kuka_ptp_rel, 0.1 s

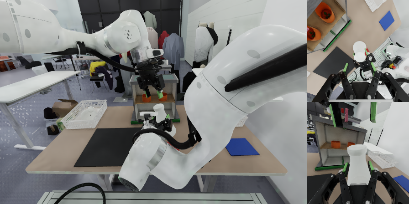R joints 45 10 23 -135 -97 88 131, 436 -54 172, 95 -30 4, -30 -92 26, 64. L joints -32 6 -7 -93 -12 104 5, 444 -21 282, -7 -24 -97, -64 -73 23, 72. Camera -102 -43 547, 88 4 -47, 3 -100 -4

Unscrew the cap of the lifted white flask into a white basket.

R: GRIP(24.3)
L: PTP_REL {A1 0.01, A2 -0.02, A3 0.03, A4 -0.07, A5 0.03, A6 0.10, A7 0.02}
